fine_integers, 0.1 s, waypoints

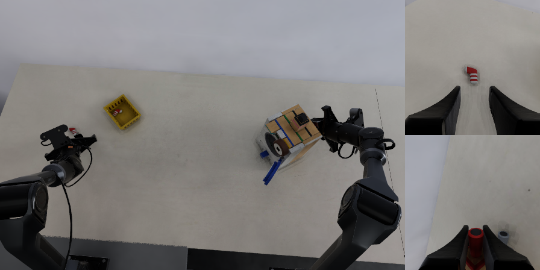R 508 -400 80, 61 37 -70, -59 -38 -71, 17. L 416 427 47, 67 36 -64, 47 -88 0, 35. Camera 71 -36 966, 39 2 -92, 6 -100 0
50795,-40010,7978,-21066,11635,-4944,1722,41592,42740,4695,-25947,-6500,-12074,3548

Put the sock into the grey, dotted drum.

50674,-40243,7868,-21097,11682,-4884,0,43173,43241,2701,-25938,-6593,-12003,3576
